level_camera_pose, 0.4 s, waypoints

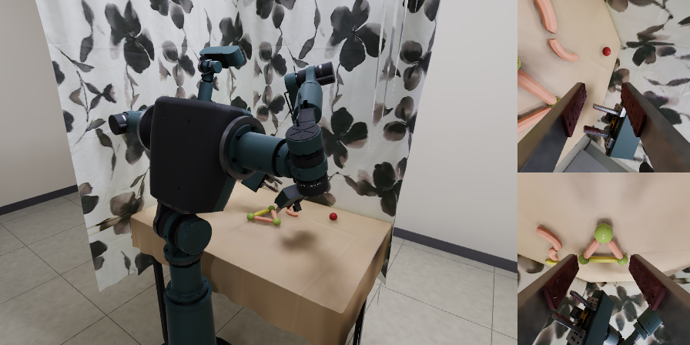R 99 557 1117, -38 79 48, -78 1 -63, 49. L 81 520 1250, 82 45 -34, 49 -87 1, 34. Camera 656, 0 34 94, 100 0 0
R525639529462579548422501437049 L520630562582545466549413501034

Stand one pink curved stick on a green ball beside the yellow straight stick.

R529643549453583531444500417050
